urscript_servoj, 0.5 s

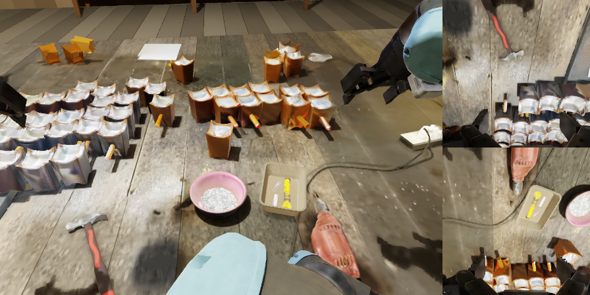R joints 44 -126 112 -96 -70 -41, 376 -367 413, 47 1 -88, 1 100 2, 88. L joints 72 -126 112 -102 -83 -15, 375 357 415, 45 -1 -89, 1 100 0, 87. Camera -122 3 713, 78 -10 -62, -13 -99 0
servoj([0.7714, -2.2073, 1.9484, -1.6748, -1.2238, -0.7080]) # right
rq_move(0) # right
servoj([1.2507, -2.1916, 1.9500, -1.7884, -1.4473, -0.2702]) # left
rq_move(1) # left

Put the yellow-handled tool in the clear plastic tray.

halt
